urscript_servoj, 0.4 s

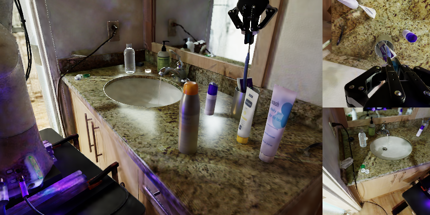R joints -9 13 -21 -97 5 117 -34, 577 -316 277, 10 -6 -99, -1 100 -6, 11. Camera -90 -575 377, 66 60 -44, 68 -74 1
servoj([-0.1605, 0.2313, -0.3734, -1.6941, 0.0897, 2.0339, -0.5889])
rq_move(224)

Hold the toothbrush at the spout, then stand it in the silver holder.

servoj([-0.1665, 0.2763, -0.3638, -1.8018, 0.1131, 2.1797, -0.6048])
rq_move(254)
